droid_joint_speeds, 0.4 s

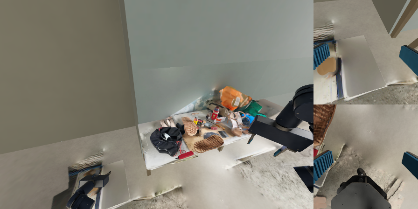R joints 166 -58 52 98 66 -136 -90, 471 -503 315, 12 -12 -98, -69 -72 0, 92. L joints -83 -98 95 -69 29 17 -26, 572 415 -137, 74 0 -68, 2 -100 3, 91. Torso joints 423. Base. Camera 145 1 758, 85 0 -53, 0 -100 0

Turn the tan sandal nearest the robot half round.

[0.00, 0.00, 0.00, 0.00, 0.00, 0.00, 0.00, 0.01, 0.00, 0.00, 0.00, 0.00, 0.00, 0.00, 0.00, 0.01, 0.000, 0.046, -0.020, 0.071]
